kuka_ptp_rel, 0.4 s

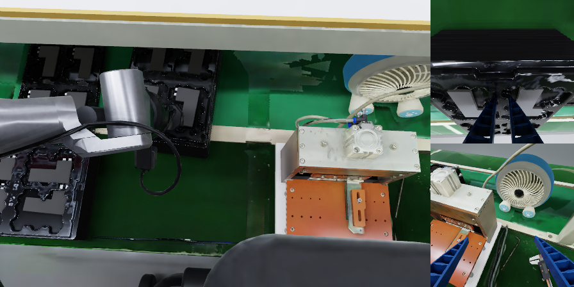R joints 35 -27 -54 -125 83 -71 38, 243 -412 265, 77 31 -57, 36 -93 -1, 101. L joints -75 60 -89 -107 -125 -56 14, 427 179 123, 33 -3 -94, 6 100 -1, 17. Camera 143 38 882, 28 2 -96, 5 -100 0

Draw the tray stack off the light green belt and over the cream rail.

L: PTP_REL {A1 0.75, A2 0.58, A3 -0.06, A4 -3.99, A5 -2.66, A6 -1.93, A7 -4.26}
L: GRIP(0.0)
